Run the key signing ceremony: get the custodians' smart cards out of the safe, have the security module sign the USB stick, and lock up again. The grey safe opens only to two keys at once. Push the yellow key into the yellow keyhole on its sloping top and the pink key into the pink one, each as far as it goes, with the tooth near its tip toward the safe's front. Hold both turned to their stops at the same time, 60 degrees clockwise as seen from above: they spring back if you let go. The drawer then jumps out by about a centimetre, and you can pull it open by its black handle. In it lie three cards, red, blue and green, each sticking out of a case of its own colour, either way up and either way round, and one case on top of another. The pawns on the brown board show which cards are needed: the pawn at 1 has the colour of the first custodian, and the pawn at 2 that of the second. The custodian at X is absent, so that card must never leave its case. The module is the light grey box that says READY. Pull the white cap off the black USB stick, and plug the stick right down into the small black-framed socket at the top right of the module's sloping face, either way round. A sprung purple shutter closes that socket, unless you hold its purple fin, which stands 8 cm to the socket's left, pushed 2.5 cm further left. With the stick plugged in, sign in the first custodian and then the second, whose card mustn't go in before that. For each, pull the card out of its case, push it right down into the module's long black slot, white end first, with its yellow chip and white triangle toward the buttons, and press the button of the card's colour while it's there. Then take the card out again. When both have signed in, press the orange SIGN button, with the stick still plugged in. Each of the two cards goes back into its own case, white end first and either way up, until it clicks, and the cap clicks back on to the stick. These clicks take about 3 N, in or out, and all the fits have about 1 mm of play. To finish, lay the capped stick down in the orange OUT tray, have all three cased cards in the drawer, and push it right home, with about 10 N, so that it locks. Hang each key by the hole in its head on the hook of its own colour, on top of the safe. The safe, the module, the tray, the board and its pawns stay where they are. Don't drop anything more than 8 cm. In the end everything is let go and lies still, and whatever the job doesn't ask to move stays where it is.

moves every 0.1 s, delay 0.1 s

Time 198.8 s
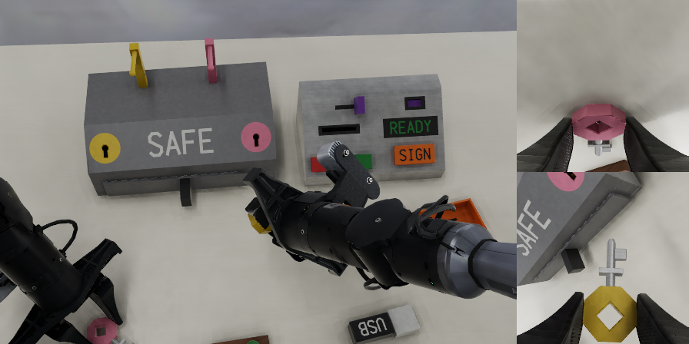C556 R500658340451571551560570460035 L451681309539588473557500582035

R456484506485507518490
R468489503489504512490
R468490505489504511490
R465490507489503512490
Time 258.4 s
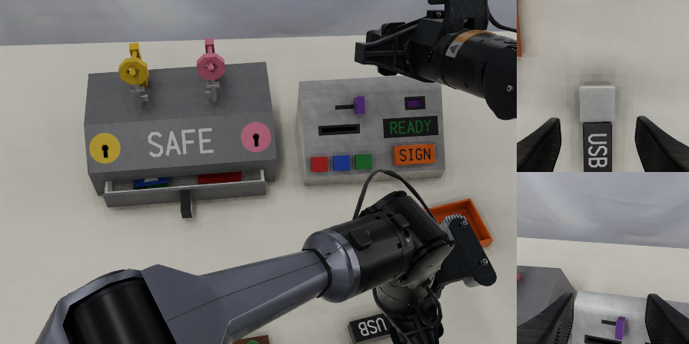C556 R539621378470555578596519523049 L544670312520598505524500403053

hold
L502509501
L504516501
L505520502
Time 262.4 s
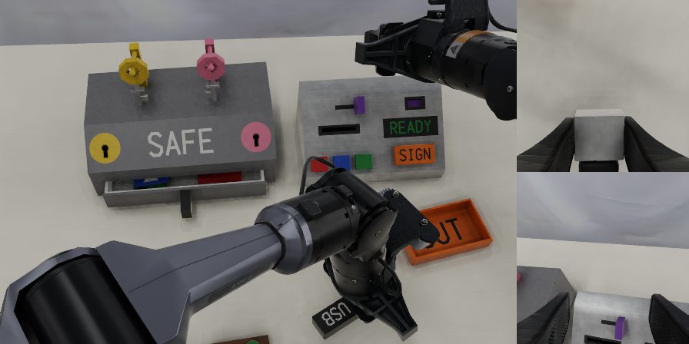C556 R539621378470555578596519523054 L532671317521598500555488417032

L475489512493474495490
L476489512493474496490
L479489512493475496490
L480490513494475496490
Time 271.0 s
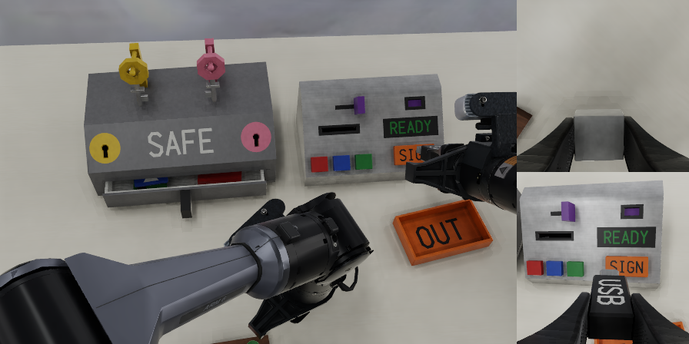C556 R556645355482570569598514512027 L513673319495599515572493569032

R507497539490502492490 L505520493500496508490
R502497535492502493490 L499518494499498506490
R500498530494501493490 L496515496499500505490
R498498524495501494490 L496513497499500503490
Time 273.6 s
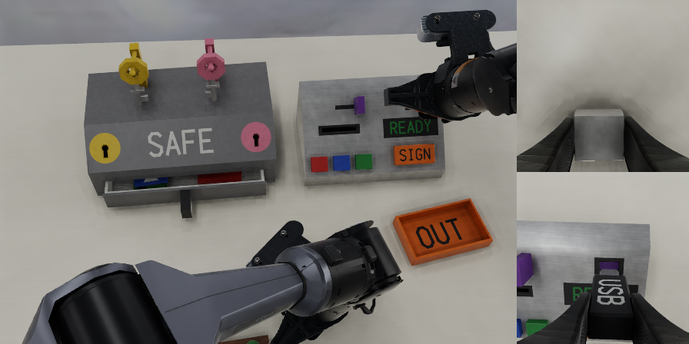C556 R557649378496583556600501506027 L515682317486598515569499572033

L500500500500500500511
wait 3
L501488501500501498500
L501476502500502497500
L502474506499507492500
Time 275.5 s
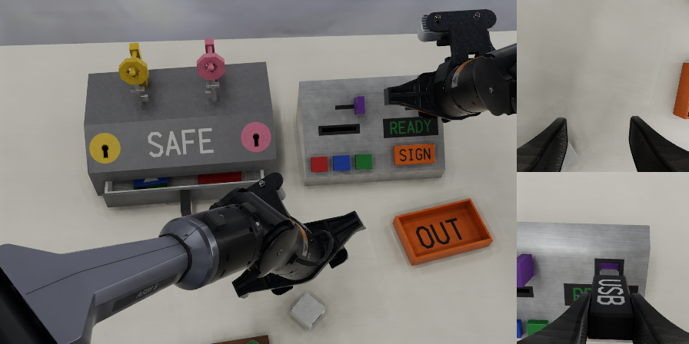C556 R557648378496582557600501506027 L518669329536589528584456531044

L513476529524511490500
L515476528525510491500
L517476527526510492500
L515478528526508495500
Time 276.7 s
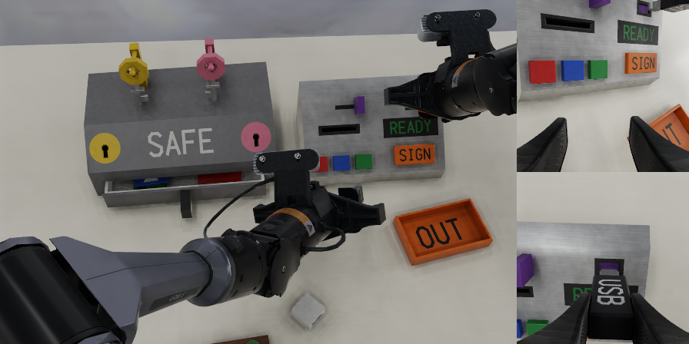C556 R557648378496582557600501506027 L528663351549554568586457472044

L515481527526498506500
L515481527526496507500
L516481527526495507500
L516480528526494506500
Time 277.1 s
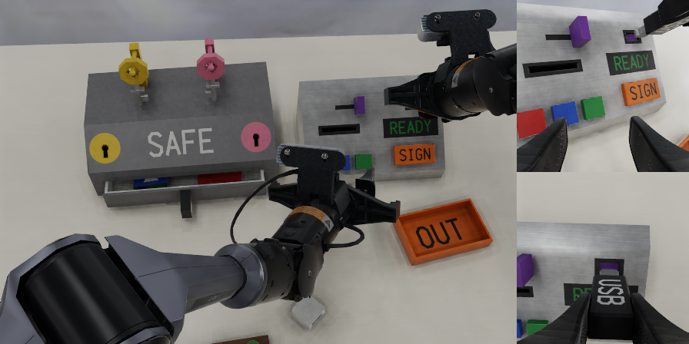C556 R557648378496582557600501506027 L532662359545540580589474463044

L517480528526493506500
L511481520519495503500
L510482518517494503500
L510483517516494502500
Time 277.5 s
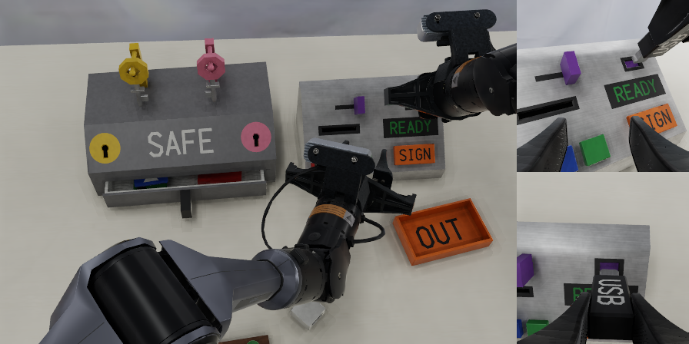C556 R557648378496582557600501506027 L536661366538526589592491463044

L511482517517494503500
L508484515516493503500
L506485513515492503500
L505486511514492502500
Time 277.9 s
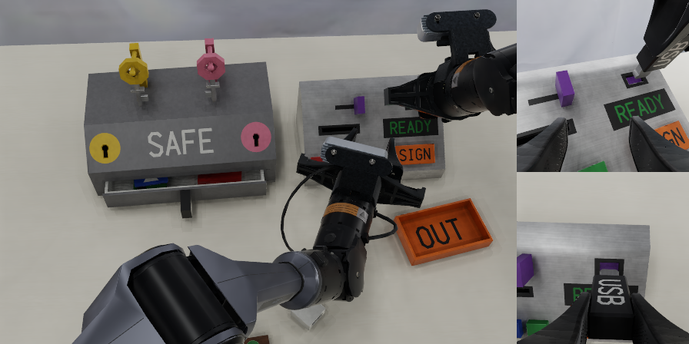C556 R557648378496582557600501506027 L539661371533515593594501467044

L503486509512493502500
L502487508513492503500
L501489508514490504500
L501489507514490504500
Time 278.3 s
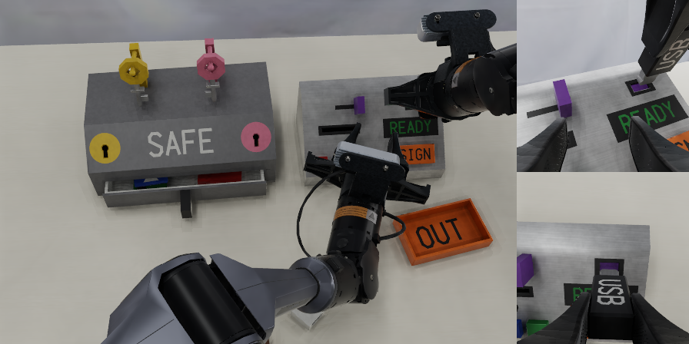C556 R557648378496582557600501506027 L541661374526506596596510473044

L500489505510492502500
L499487503507495500500
L498485502505497498500
L499484501504498497500
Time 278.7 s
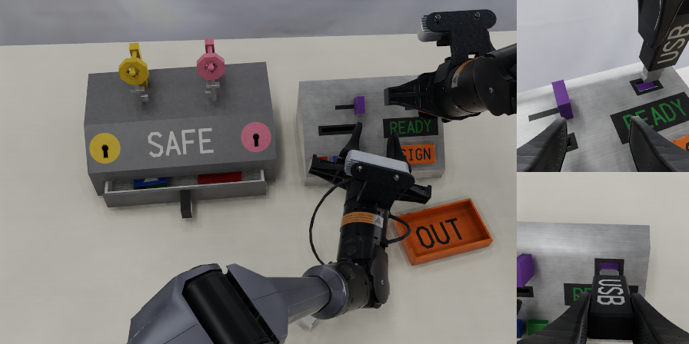C556 R557648378496582557600501506027 L541662375521499598596518480044

L499485501503498497500
L499485501503498498500
L500488501503499498500
L500491501
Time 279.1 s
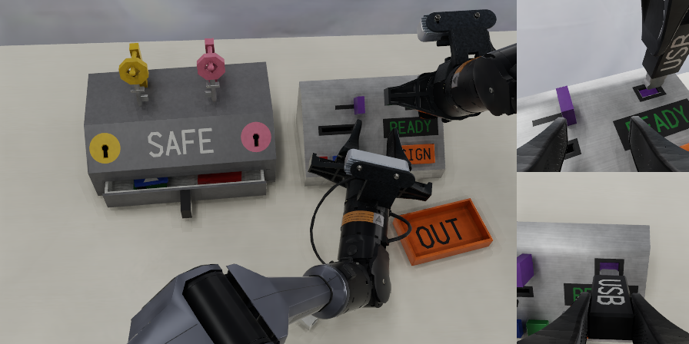C556 R557648378496582557600501506027 L541661375520497598597517481044

L500493500
L500495500
L501496500
L501497500
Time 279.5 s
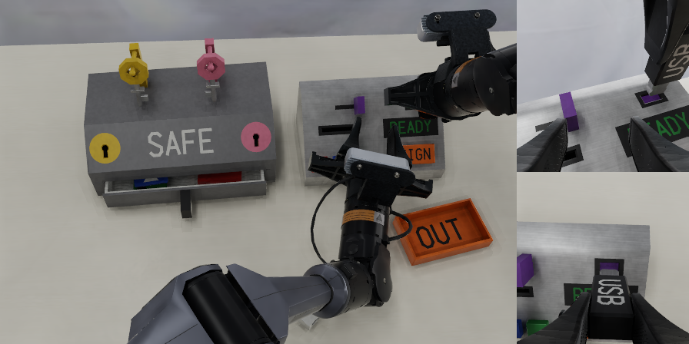C556 R557648378496582557600501506027 L541660376519496598597516482044

L501498500
hold
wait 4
L500500500500500500460
L500500500500500500460
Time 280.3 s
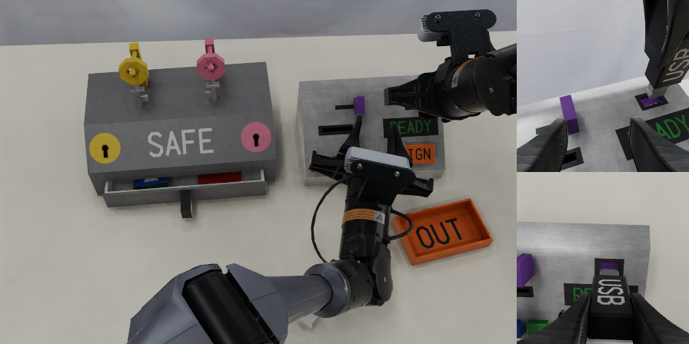C556 R557648378496582557600501506027 L541659376519496598597516482037

L500500500500500500470
L500500500500500500490
hold
hold
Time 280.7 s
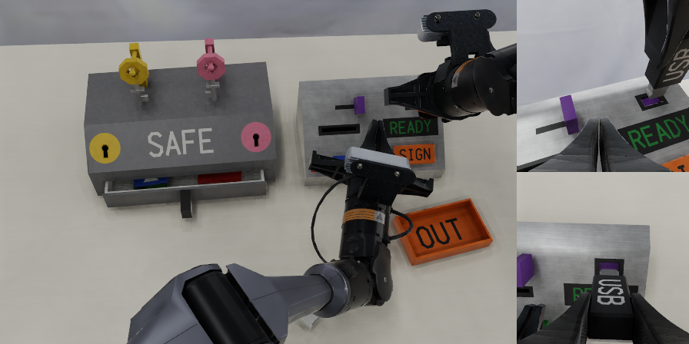C556 R557648378496582557600501506027 L541659376519496598597516482000

hold
L501498511
L503496521
L503498528
L500505530499499503500
L498512522498499504500
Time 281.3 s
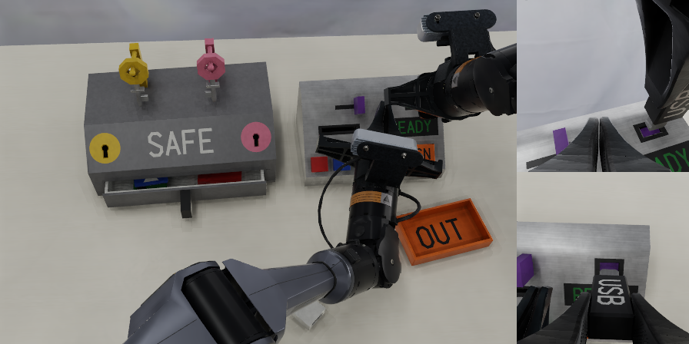C556 R557648378496582557600501506027 L543654381519492598597514482000

L494514513498500503500
L488514507497500502500
L485514504497500502500
L485512502
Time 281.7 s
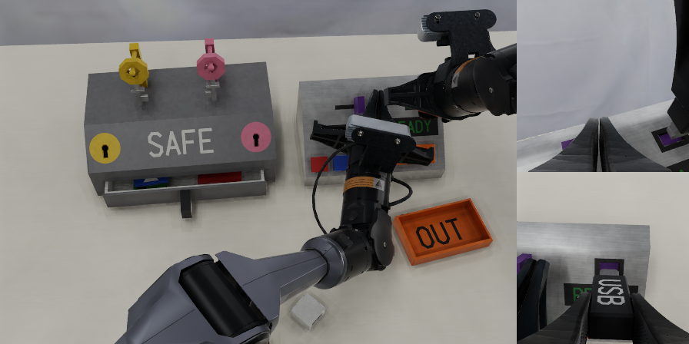C556 R557648378496582557600501506027 L541655385519493598597516482000

L484510502
L485509504
L485509505
L484510505
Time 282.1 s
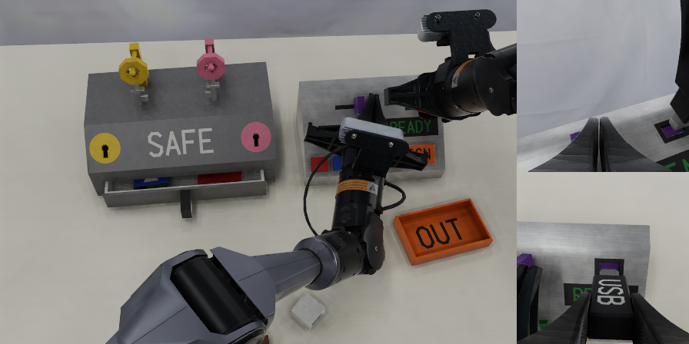C556 R557648378496582557600501506027 L540655384521494598597517481000

L482510505
L481510505
L483510505
L486510505
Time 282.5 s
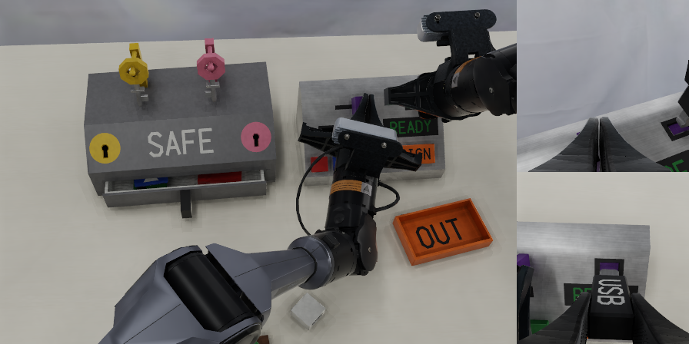C556 R557648378496582557600501506027 L538655384521494598597517480000

L488510506
L488510506
L488510506
L489510506
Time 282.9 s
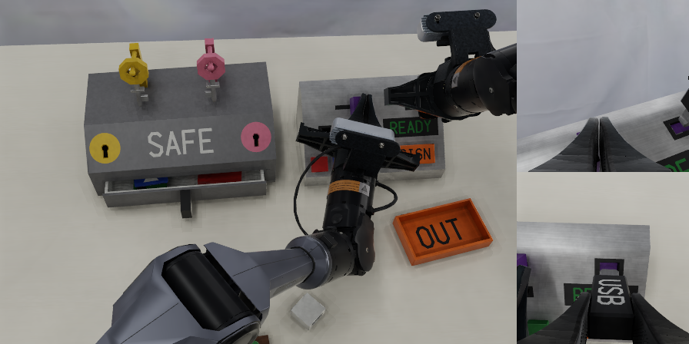C556 R557648378496582557600501506027 L537655384521494598597517480000

L490510505
L491509505
L492508505
L493508504
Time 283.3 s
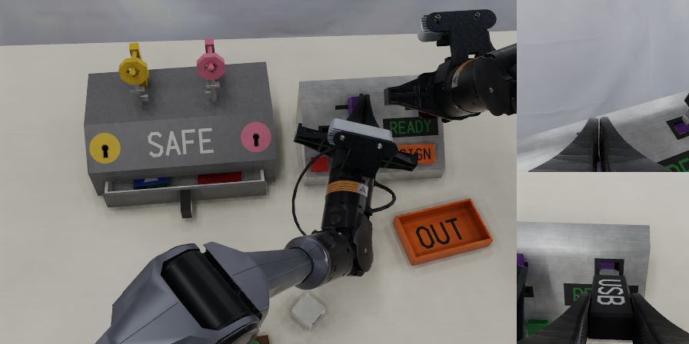C556 R557648378496582557600501506027 L536655384521493598597516481000

L494507504
L494507504
L496506504
L496506503
L496506503
L496506503
L496506503
L496506503
L496506503
L496506503
L496506503
L496506503
L496506503
L494506503
L492506503
L493506503
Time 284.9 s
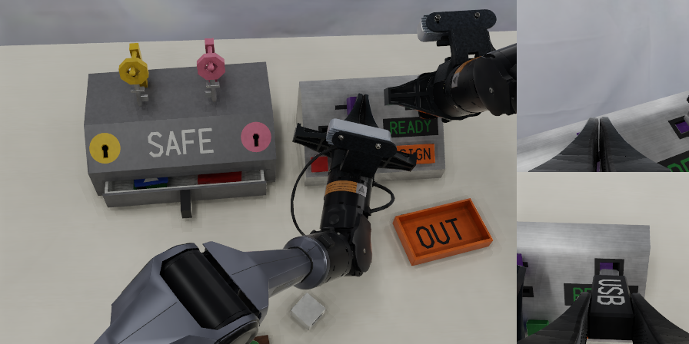C556 R557648378496582557600501506027 L536655384521493598597517481000

L494506503
L495506503
L495506503
L496506503
L496506503
L496506503
L496506503
L496506503
L496506503
L496506503
L496506503
L496506503
L494506503
L492506503
L492506503
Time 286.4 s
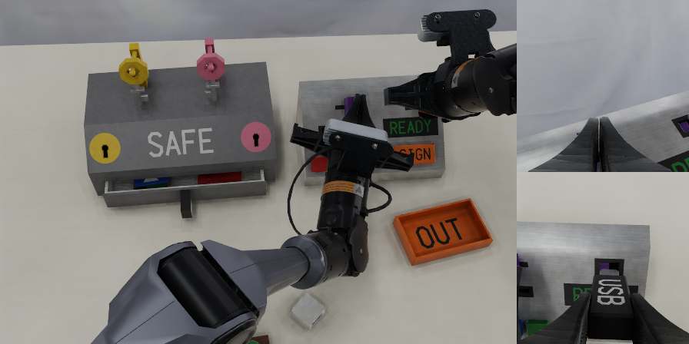C556 R557648378496582557600501506027 L535655383521493598597517481000

L494506503
L495506503
L496506503
L496506503
L496506503
L496506503
L496506503
L496506503
L496506503
L496506503
L496506503
L496506503
L499501499
L503496494
L507491491
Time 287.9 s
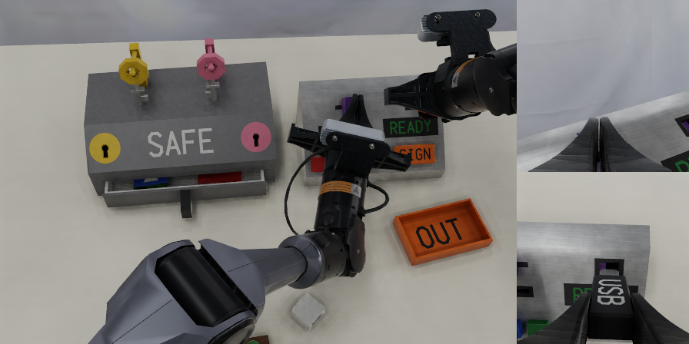C556 R557648378496582557600501506027 L534655383520493598597516481000

L511487488
L520488488
L526488488
L530488488501503500500
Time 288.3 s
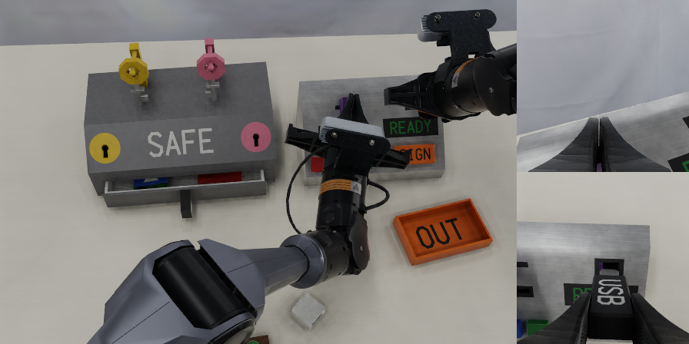C556 R557648378496582557600501506027 L533654383517496599597516484000

L530491488502504500500
L531490487502505500500
L533488486503506500500
L536488484503506500500
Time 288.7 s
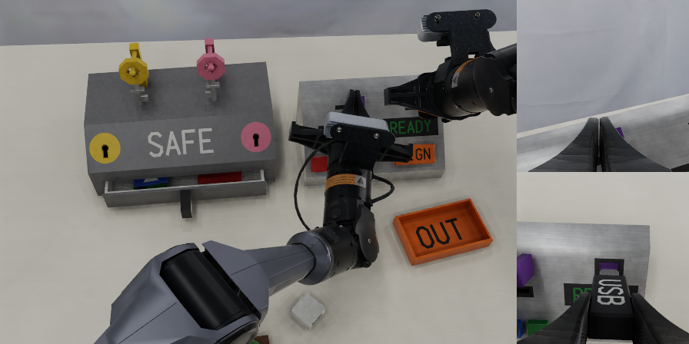C556 R557648378496582557600501506027 L533655386513497599598515488000

L538488482503507500500
L541488480502508500500
L541488478502509500500
L541488477502510501500
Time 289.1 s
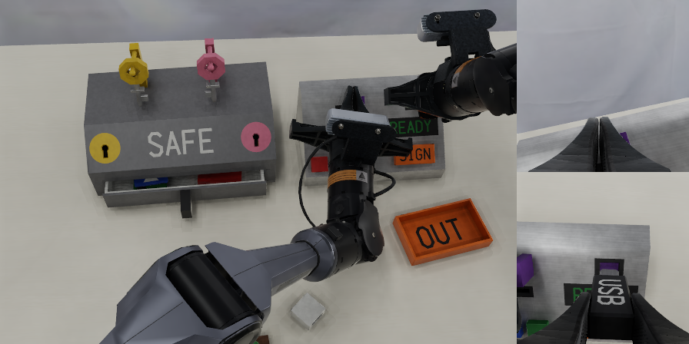C556 R557648378496582557600501506027 L533655387509497600598516492000

L540486476503510500500
L541486476503511500500
L540487476503511500500
L540486475503511500500
L538487476503510500500
L538487476503510500500
L538487476503510500500
L538487476502510500500
L539487476502510500500
L539487476503510500500
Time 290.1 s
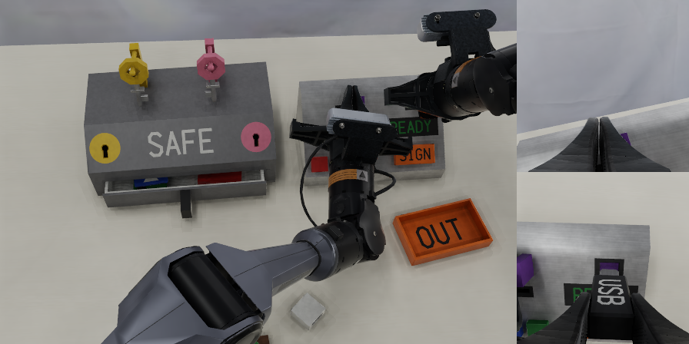C556 R557648378496582557600501506027 L533655388508497600598516492000

L539487476503511500500
L538487476503511500500
L539487476502511500500
L538488476502511500500
L500500500500500500500
hold
L504498497
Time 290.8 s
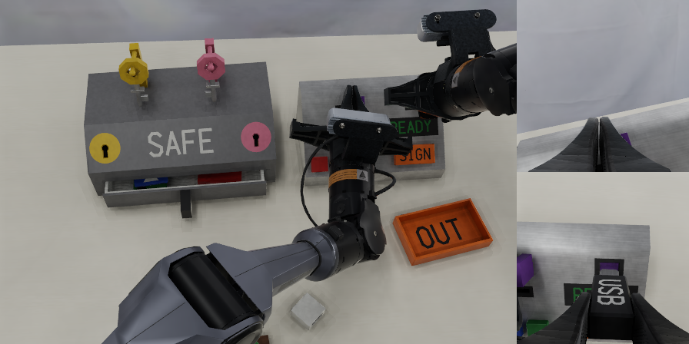C556 R557648378496582557600501506027 L532655388508498600598516492000

L507497495
L507495494
L508495494
L508495493
L506487493
L504480492
L503474491
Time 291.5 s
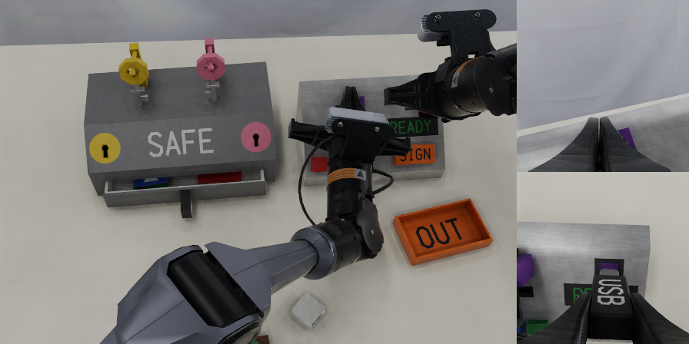C556 R557648378496582557600501506027 L532656388509499600598517492000

L503468492
L504468493
L506471493502501499500
L512480492502503500500
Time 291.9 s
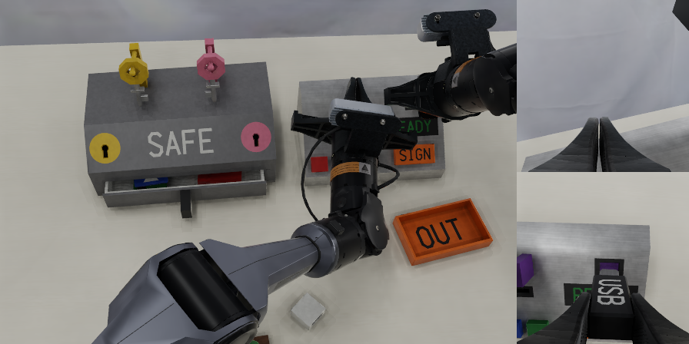C556 R557648378496582557600501506027 L533649386509497600598516491000

L518487491502505500500
L523491491502507500500
L526490491503507500500
L522492493503506500500
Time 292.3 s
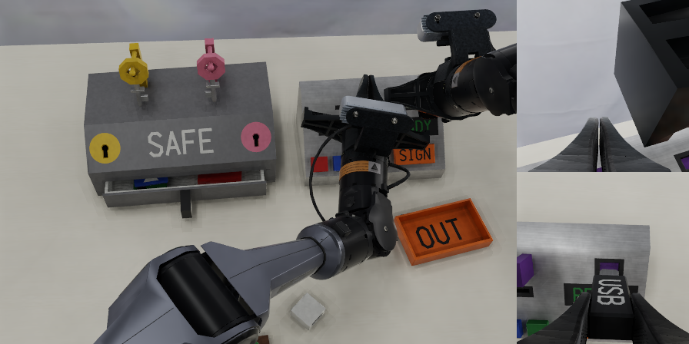C556 R557648378496582557600501506027 L538646385514496599598516487000

L518497494502505500500
L515501495502504500500
L514501496502503500500
L511499497
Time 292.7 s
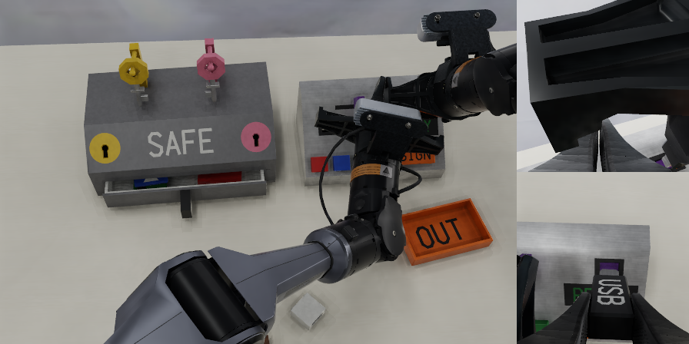C556 R557648378496582557600501506027 L542646384518495598597517483000

L509500497
L507501498
L507503499
L507504499
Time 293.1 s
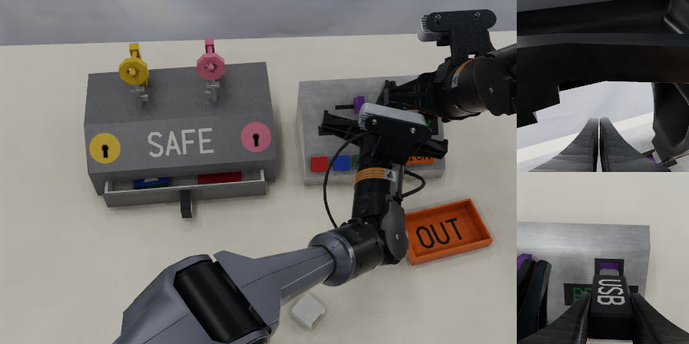C556 R557648378496582557600501506027 L544648384519495598597517482000

L506501498
L505498498
L504496497
L504495498
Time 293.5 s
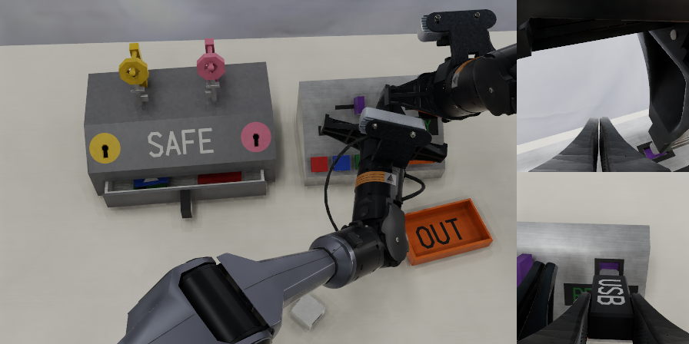C556 R557648378496582557600501506027 L545650384519495598597517482000

L504495498
L504495498
L503495498
L502497498
L501498499
hold
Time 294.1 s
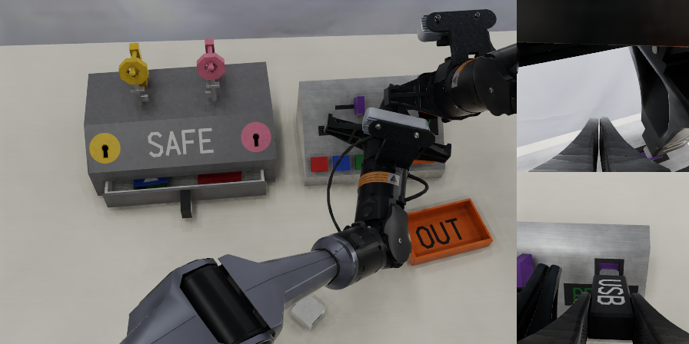C556 R557648378496582557600501506027 L546649383520494598597517481000

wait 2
L497504503
L496510505499499500500
L495509505
L494512506
L494512506
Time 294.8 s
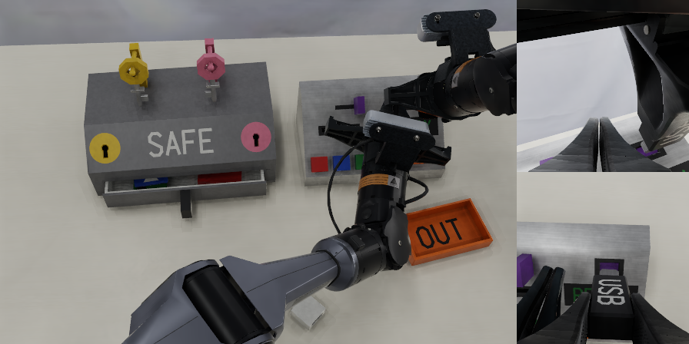C556 R557648378496582557600501506027 L546651383521494598597517481000

L495512506
L495508505
L494507505499498500500
L494507506
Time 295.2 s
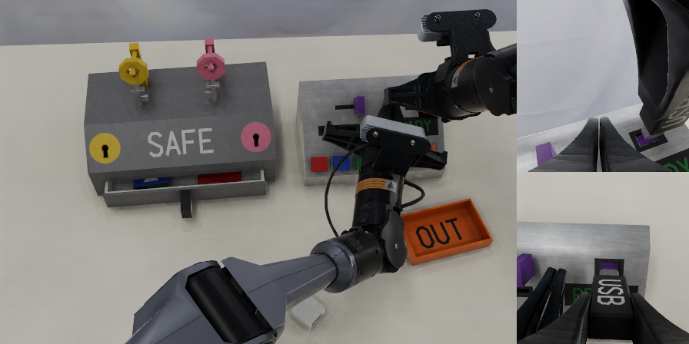C556 R557648378496582557600501506027 L546654384521495598597517480000

L494508506
L493510506
L493508506
L494505505
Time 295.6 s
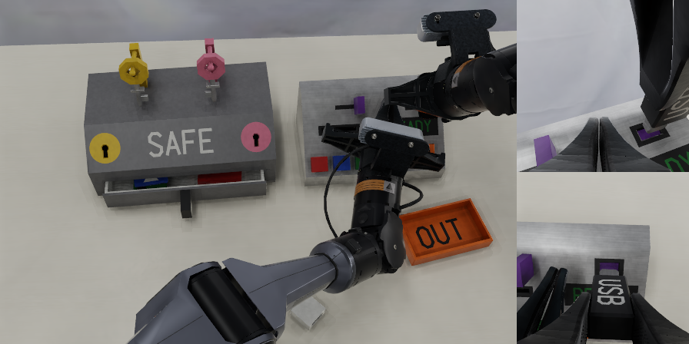C556 R557648378496582557600501506027 L545656384520495598597517481000

L495502504
L495500504
L495501503
L495501503
L496501503
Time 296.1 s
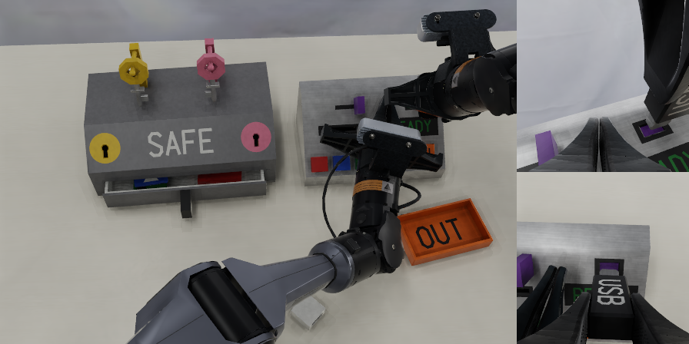C556 R557648378496582557600501506027 L545657385520496598597517481000

L497501502
L498501501
hold
hold
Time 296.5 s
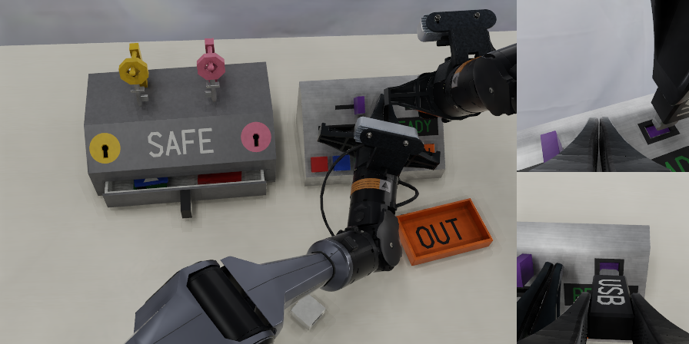C556 R557648378496582557600501506027 L544657385519495598597517482000

hold
L496502501
L492503502
L487504502
L485501501
L485495500
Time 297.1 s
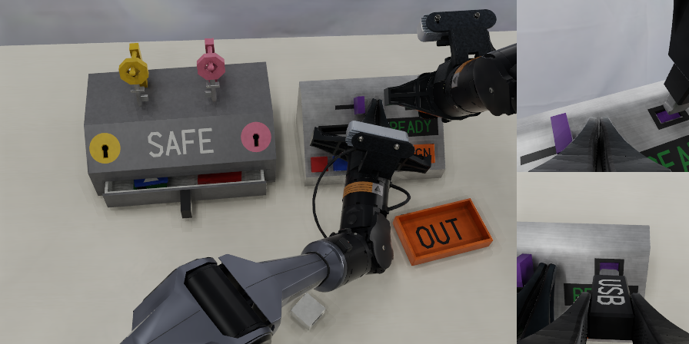C556 R557648378496582557600501506027 L541660386519497598597517482000

L487491499
L486491501
L488490503
L487490504
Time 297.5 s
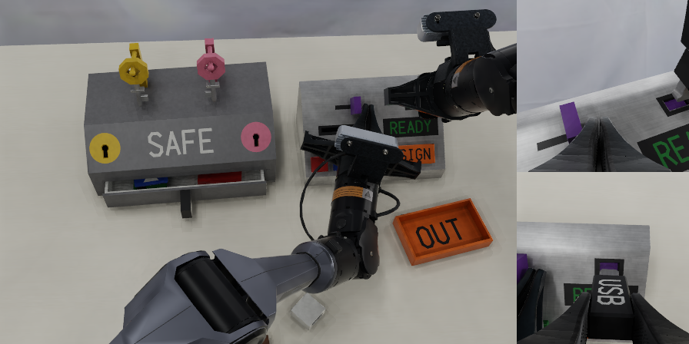C556 R557648378496582557600501506027 L539661384521497598596517480000

L486490504
L485490504501498499500
L484490504501498499500
L487490504502497498500
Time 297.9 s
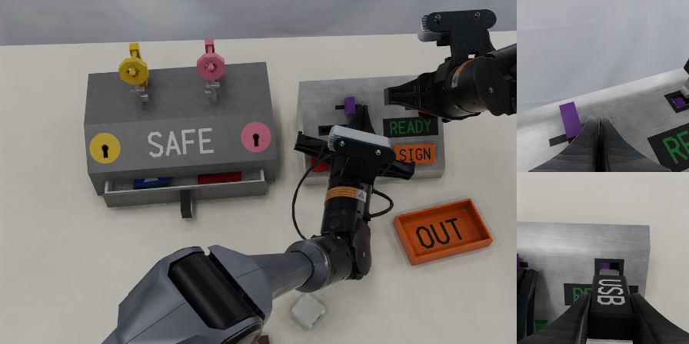C556 R557648378496582557600501506027 L536661384521498598596518480000

L489490504502497498500
L491490504502498498500
L492490504502498499500
L492490505
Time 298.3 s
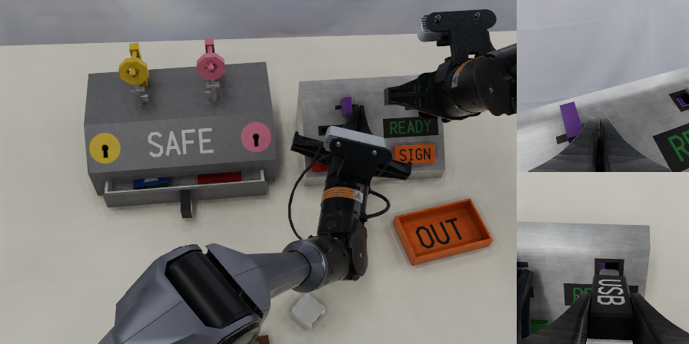C556 R557648378496582557600501506027 L535661384521498598596517480000

L492490505
L493491505
L494491504
L495493504
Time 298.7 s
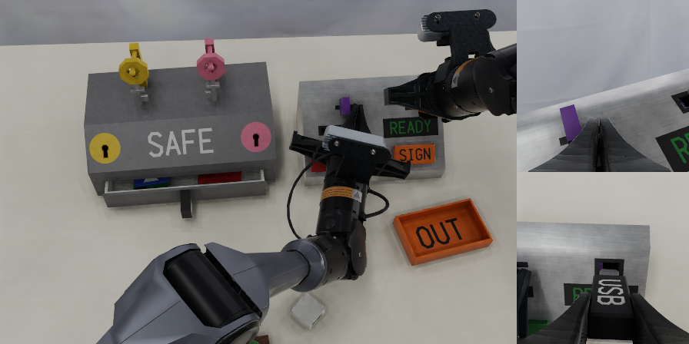C556 R557648378496582557600501506027 L535660384520497598597517480000

L496496503
L497499502
L498499501
L498499501
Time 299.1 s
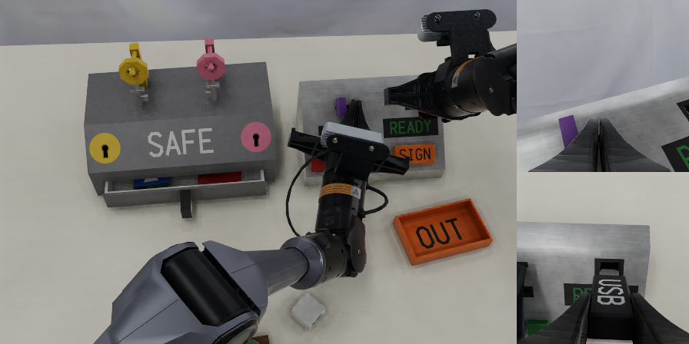C556 R557648378496582557600501506027 L534659384520496598597517481000

L498500501
L498500501
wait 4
R500501502499500499490
R501503504
R501504505
R501505505
R501506504
R501505503
R500504503
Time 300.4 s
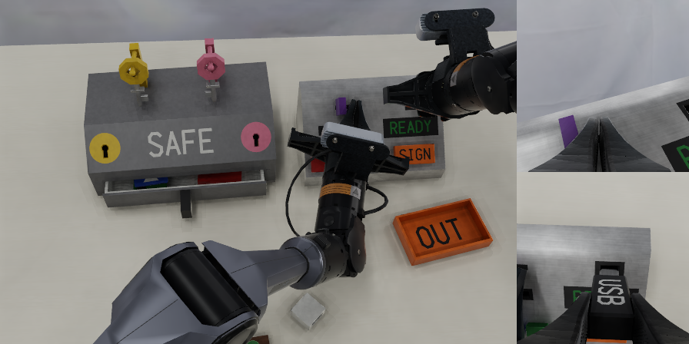C556 R557649379496582557600501506027 L534659384520496598597517481000

R500503502
R500503502
R500503501
R500502501
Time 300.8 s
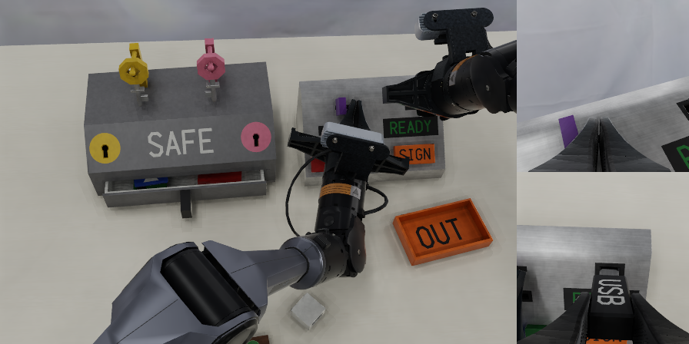C556 R557649379496582557600501507027 L534659384520496598597517481000

hold
hold
hold
hold
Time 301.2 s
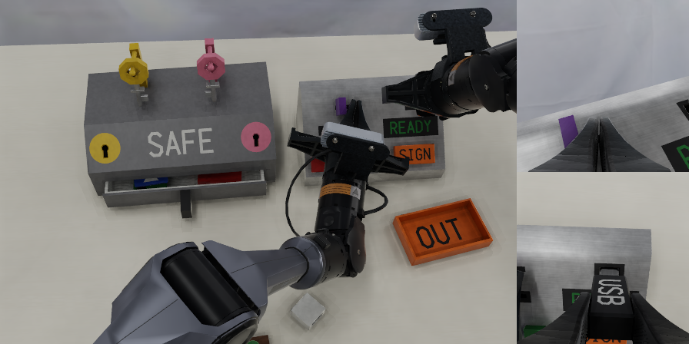C556 R557649380496583556600500506027 L534659384520496598597517481000

R500501500
R501502501
R501503502
R500504502
R500503503
R500502504
